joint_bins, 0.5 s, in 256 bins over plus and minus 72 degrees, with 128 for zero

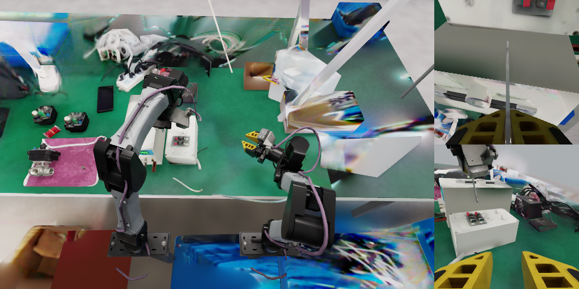R joints -14 81 25 49 -71 -19, 321 -147 193, 53 85 -4, 83 -51 20, 24. L joints -19 112 113 -86 -25 69, 384 172 207, 21 37 -90, -97 0 -23, 3. Camera -110 -26 895, 51 -2 -86, 0 -100 2

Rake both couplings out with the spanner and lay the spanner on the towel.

128 129 128 128 128 128 64 128 128 128 128 127 128 0
